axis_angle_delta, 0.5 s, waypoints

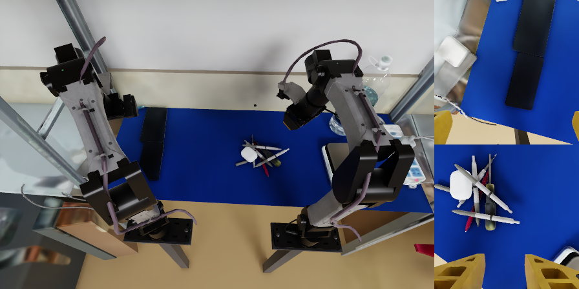R 299 -180 208, 19 17 -97, 65 -76 -1, 29. L 242 352 276, 38 9 -92, 26 -97 1, 94. Camera -198 32 828, 54 3 -84, 5 -100 -1

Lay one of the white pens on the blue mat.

right position: 2.0 7.4 -11.0; rotation: -0.23 0.15 0.96 40.3; gripper: 2.8
left position: -0.1 0.0 0.3; rotation: 0.62 -0.71 -0.33 1.0
